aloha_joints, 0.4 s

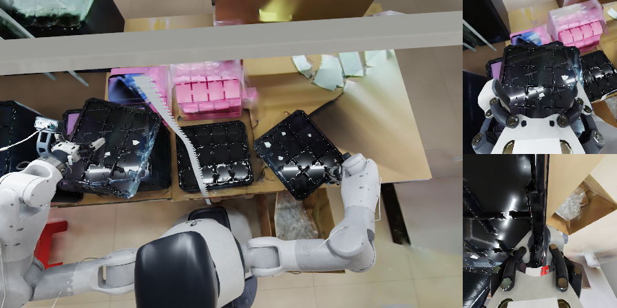R joints 82 -41 -124 -82 65 23 64, 282 -605 104, 0 8 -100, -84 -55 -5, 18. L joints 86 13 -118 -107 -23 9 -60, 458 345 447, 80 -21 -56, -26 -97 0, 126. Camera 180 -138 1145, 24 -1 -97, -7 -100 0
[1.494, 0.235, -2.061, -1.876, -0.393, 0.165, -1.048, 1.00, 1.429, -0.718, -2.165, -1.423, 1.143, 0.408, 1.115, 0.14]

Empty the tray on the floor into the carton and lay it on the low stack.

[1.494, 0.235, -2.061, -1.876, -0.393, 0.165, -1.048, 1.00, 1.764, -0.893, -2.547, -1.629, 0.831, -0.181, 1.203, 0.00]
